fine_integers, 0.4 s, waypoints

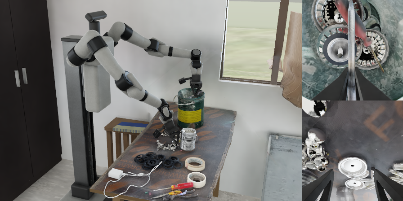R 432 85 24, 29 23 -93, -63 77 0, 55. L 480 371 216, -1 0 -100, -37 93 1, 9. Camera 908 -1658 924, -32 88 -34, 94 34 0
43177,8469,2426,-9357,26161,1774,5544,47981,37135,21616,5827,-30810,-68,908

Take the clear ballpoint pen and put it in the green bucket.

43093,8380,2373,-9368,26144,1775,5704,48014,36969,20570,5886,-30826,131,0
